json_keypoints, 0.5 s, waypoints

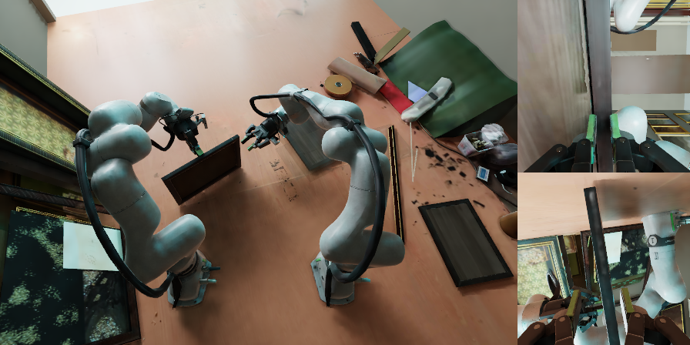R 516 68 146, -58 77 -25, -81 -57 11, 50. L 396 253 254, -81 -59 -6, -5 -4 100, 19. Camera -187 40 1168, 48 -2 -88, -1 -100 2
{"right": {"points": [586.4, -25.1, 176.1, 544.7, 87.5, 141.6, 488.2, 47.5, 149.4]}, "left": {"points": [492.7, 323.2, 261.0, 395.1, 251.7, 273.4, 396.9, 253.3, 234.0]}}

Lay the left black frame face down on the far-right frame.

{"right": {"points": [590.7, -19.3, 169.1, 552.4, 94.5, 134.2, 494.5, 55.8, 141.7]}, "left": {"points": [519.7, 341.1, 245.1, 421.6, 275.1, 268.0, 419.8, 273.9, 247.6]}}
